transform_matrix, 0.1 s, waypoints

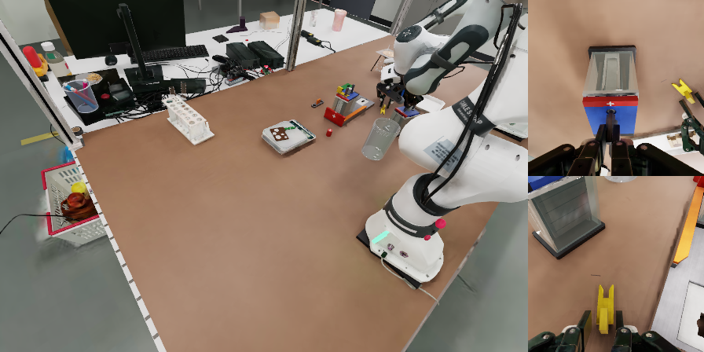R 412 -117 22, -33 59 -74, 88 48 0, 30. L 281 19 146, -14 -56 -82, 97 -25 0, 11. Camera 4 1103 672, 47 -47 -75, -64 -76 8
right matrix: -0.354 0.877 -0.325 0.412 0.646 0.481 0.592 -0.117 0.676 0.000 -0.737 0.022; gripper: 0.030
left matrix: 0.207 0.968 -0.145 0.281 0.791 -0.253 -0.557 0.019 -0.575 0.000 -0.818 0.146; gripper: 0.011

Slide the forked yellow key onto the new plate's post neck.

right matrix: -0.361 0.872 -0.329 0.414 0.644 0.489 0.588 -0.119 0.674 0.000 -0.738 0.021; gripper: 0.031
left matrix: 0.207 0.967 -0.146 0.281 0.790 -0.253 -0.558 0.019 -0.577 0.000 -0.817 0.146; gripper: 0.000
